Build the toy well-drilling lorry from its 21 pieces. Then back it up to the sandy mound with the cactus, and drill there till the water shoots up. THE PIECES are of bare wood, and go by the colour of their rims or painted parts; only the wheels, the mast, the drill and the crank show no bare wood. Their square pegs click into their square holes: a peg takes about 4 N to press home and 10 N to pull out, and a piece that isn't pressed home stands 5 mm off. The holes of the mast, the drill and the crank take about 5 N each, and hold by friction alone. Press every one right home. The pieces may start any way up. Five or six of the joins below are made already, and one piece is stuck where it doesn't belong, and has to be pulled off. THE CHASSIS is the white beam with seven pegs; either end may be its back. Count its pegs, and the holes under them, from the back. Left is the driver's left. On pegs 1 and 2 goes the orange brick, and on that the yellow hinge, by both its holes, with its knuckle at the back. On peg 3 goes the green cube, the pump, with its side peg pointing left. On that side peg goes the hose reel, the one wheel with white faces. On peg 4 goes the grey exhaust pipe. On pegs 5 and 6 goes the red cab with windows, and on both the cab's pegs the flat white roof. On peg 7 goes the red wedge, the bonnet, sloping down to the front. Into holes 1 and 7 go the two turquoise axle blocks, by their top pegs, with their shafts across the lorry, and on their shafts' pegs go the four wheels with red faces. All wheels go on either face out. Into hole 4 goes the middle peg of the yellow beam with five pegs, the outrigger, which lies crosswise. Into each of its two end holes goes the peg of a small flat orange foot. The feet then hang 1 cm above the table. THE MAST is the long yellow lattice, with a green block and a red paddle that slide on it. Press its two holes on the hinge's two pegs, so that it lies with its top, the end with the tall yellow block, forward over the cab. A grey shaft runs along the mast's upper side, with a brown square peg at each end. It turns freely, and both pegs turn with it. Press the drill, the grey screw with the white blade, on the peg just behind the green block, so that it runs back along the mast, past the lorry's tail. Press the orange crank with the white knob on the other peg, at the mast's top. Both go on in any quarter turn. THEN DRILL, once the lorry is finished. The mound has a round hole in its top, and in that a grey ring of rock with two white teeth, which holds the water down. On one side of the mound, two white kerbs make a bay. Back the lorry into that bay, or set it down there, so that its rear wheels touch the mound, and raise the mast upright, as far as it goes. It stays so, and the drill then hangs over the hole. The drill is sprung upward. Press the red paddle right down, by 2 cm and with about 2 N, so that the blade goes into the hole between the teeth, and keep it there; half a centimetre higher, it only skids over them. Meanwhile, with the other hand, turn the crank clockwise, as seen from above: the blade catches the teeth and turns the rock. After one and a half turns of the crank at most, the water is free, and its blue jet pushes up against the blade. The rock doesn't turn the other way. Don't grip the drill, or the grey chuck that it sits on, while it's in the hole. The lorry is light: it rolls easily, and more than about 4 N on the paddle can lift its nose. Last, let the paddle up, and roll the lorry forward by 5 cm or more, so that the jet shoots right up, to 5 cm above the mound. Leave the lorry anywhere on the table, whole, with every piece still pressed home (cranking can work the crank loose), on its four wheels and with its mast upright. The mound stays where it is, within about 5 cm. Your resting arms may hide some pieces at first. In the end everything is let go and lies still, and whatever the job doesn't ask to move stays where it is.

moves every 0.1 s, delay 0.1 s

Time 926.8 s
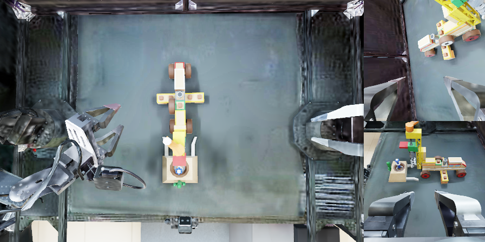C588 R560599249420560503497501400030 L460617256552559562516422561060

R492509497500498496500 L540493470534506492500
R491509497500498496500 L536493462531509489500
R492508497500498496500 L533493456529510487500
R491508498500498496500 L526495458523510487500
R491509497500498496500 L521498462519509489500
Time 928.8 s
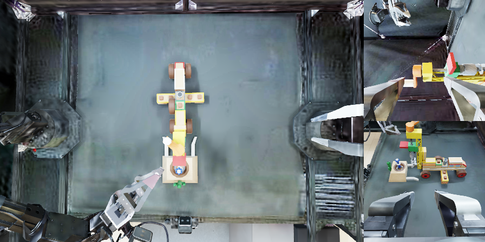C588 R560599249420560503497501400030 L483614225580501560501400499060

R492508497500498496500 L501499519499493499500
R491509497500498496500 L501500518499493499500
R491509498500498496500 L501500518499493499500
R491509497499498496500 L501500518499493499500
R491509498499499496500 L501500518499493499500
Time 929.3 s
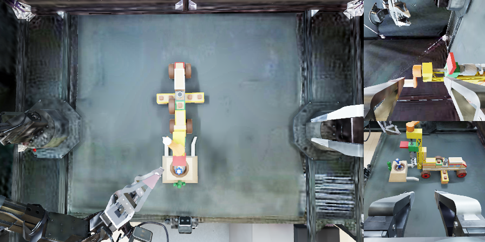C588 R560599248420560503497501400030 L483614225580501560501400499060

R491509498500499496500 L501499518499493499500
R492508498500498496500 L501500515500494499500
R491508497500498496500 L501500511500495499500
R491508497500498496500 L504499515499495499500
R491508497500498496500 L508500519499495499500
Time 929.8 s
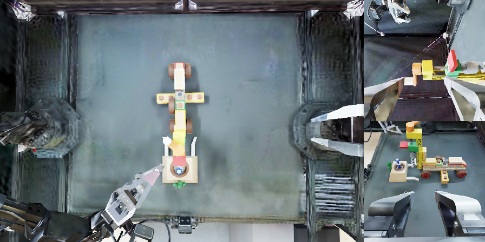C588 R560599249420560503497501400030 L483614227579501562501400500060

R491509497499499496500 L511499522499494498500
R492508497499498496500 L512500523500494498500
R491508497500498496500 L512500522499494499500
R491508497500498496500 L511500522499495499500
R491508498500499496500 L511499522499495499500
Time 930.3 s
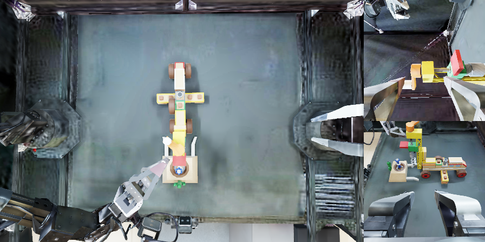C588 R560599249420560503497501400030 L487614232577501564501400500060

R491508497500498496500 L511499522500495499500
R491508497499498496500 L512500522500494499500
R491508497499498496500 L511500522500494499500
R492508497500499496500 L508499518500495499500
R492508498500499496500 L504499514500496499500
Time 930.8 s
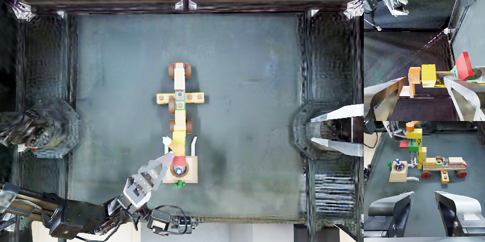C588 R560599249420560503497500400030 L491614237576500566500400500060

R491509496500497496500 L502500512500496499488
R491508497500498496500 L501500510500497499488
R491509498500499496500 L501500511500496499493
R491509497500498496500 L501500511499496499500
R491508497500498496500 L500500512500496499500
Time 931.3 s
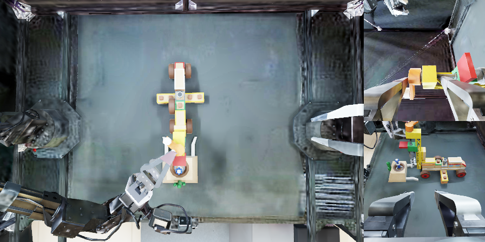C588 R560599249420560503497501400030 L492614237576500565500400500049

R491509498500498496500 L501500511499496499500
R491509497500498496500 L501499511499496499460
R491509498500499496500 L500500511500496499460
R491508497500498496500 L500500511500496499460
R491508497500498496500 L500501511499496499460
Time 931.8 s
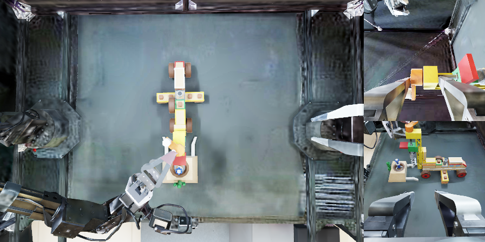C588 R560599249420560503497501400030 L492614237576500565500400500041

R491508497500498496500 L500501512499496499460
R491508497500498496500 L500501511499496499490
R492508497500498496500 L500501512499496499490
R491509497500498496500 L500501511499496499490
R491509497500498496500 L500501511499496499490
R491508497499498496500 L500500512499496499490
R491508497500498496500 L500501512500496499490
R492508498500499496500 L500500511499496499490
R491509498500499496500 L500501511499496499490
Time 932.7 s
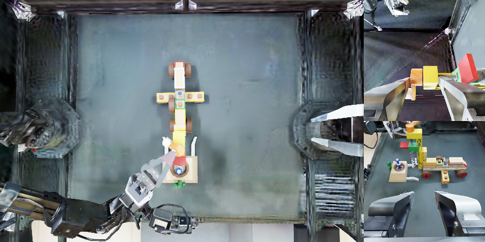C588 R560599249420560503497501400030 L492614237576500565500400500041

R492508497500498496500 L500501511500496499490
R491509497499498496500 L500501511499496499490
R491509496499498496500 L500501511499496499490
R491509498500499496500 L500500511500496499490
R491509498500498496500 L500501512499496499490
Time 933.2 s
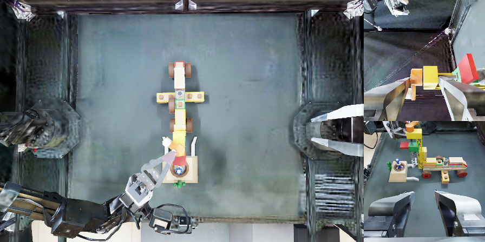C588 R560599249420560503497501400030 L492614237576500565500400500041

R491508497500498496500 L500500511499496499490
R491509497500498496500 L500501511499496499490
R492509497500498496500 L500501511499496499490
R491509497499498496500 L500501511499496499490
R491509497499499496500 L500501511500496499490
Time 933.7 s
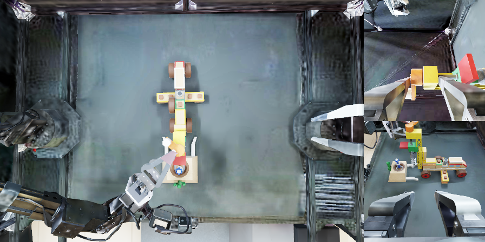C588 R560599248420560503497501400030 L492614237576500565500400500041

R491509498500499496500 L500501511499496499490
R491509498500498496500 L500500511499496499490
R491509496500498496500 L500501512500496499490
R491509498500499496500 L500501511499496499490
R491508497500498496500 L500501511499496499490
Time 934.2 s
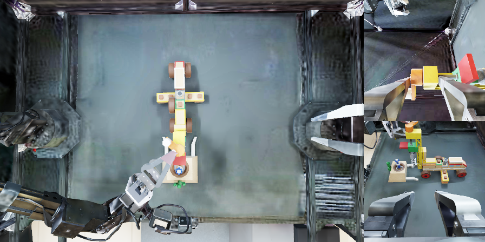C588 R560599249420560503497501400030 L492614237576500565500400500041

R491509497499498496500 L500501512499496499490
R491508497500498496500 L500501511500496499490
R492509498500499496500 L500500512499496499490
R492508497500498496500 L500500511499496499490
R491509497500498496500 L500501511499496499490
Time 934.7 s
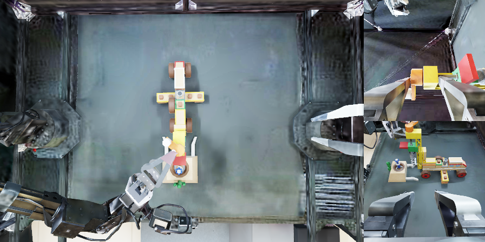C588 R560599249420560503497501400030 L492614237576500565500400500041

R491509497500498496500 L500501512500496499490
R491509497500498496500 L500501511499496499490
R491508497499498496500 L500501506500498500490
R491508497499498496500 L500500500500500500490
R491510498500499495500 L500500501500500500521
R491509498500499496500 L500500502500499500521
R491508497500498496500 L499500505500498500518
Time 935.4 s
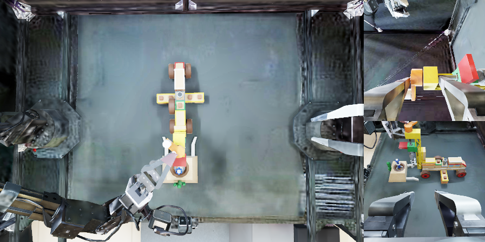C588 R560599249420560503497501400030 L492614236577500564500400500050

R491508497500498496500 L499499508500497499500
R491509497500498496500 L499499508500497499500
R491508497500498496500 L499499508500497499500
R491509497500498496500 L499499508500497499500
R491508497500498496500 L499499508500497499500
R492508497500498496500 L499499508500497499500
R491509497500498496500 L499500508500497500500
R491509497500498496500 L499499508500497499500
R491509497500498496500 L490499500500497499500
R492508497500498496500 L480499492500497499500
R491509497500498496500 L467500509492491504500
